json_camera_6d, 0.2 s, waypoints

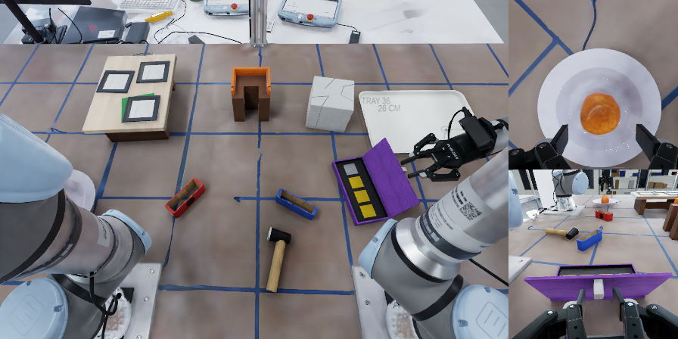R 419 -4 715, -87 37 32, -19 -86 48, 36. L -562 61 687, 2 49 87, 71 -61 33, 82. Camera 725, -1 -49 -87
{"right": {"position": [0.419, -0.004, 0.715], "rotation": [-0.451, -0.358, -0.817, -0.192, -0.855, 0.481], "gripper": 0.036}, "left": {"position": [-0.562, 0.061, 0.687], "rotation": [-0.699, -0.618, 0.360, 0.715, -0.615, 0.333], "gripper": 0.082}}

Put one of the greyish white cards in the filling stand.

{"right": {"position": [0.434, -0.011, 0.702], "rotation": [-0.452, -0.362, -0.815, -0.194, -0.852, 0.486], "gripper": 0.046}, "left": {"position": [-0.562, 0.061, 0.687], "rotation": [-0.696, -0.620, 0.361, 0.718, -0.612, 0.333], "gripper": 0.082}}
